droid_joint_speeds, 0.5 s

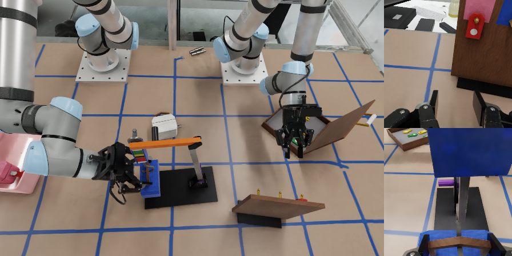R joints 86 -60 89 -109 -41 -104, 642 -80 161, -9 76 -64, 100 9 -3, 71. L joints -61 -110 -140 37 66 11, 589 420 168, 86 0 -50, 3 -100 5, 46. Camera 866 12 838, -50 7 -86, 3 100 6

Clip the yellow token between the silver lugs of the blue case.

[0.00, -0.13, -0.06, 0.14, 0.00, 0.00, 0.65, 0.29, 0.56, -0.16, -0.98, 0.35, -0.09, 0.49]
